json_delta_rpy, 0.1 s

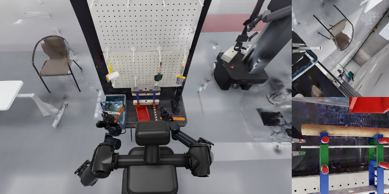R 555 -101 165, 93 36 0, 0 0 100, 16. L 438 371 255, 80 58 -15, 53 -56 64, 5. Camera -156 18 1342, 57 1 -82, 0 -100 -1

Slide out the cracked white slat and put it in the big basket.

{"right": {"grip": 0.14}, "left": {"position": {"x": 1.0, "y": -0.2, "z": -11.0}, "rotation": {"roll": -2.4, "pitch": 0.3, "yaw": 3.5}, "grip": 0.00}}
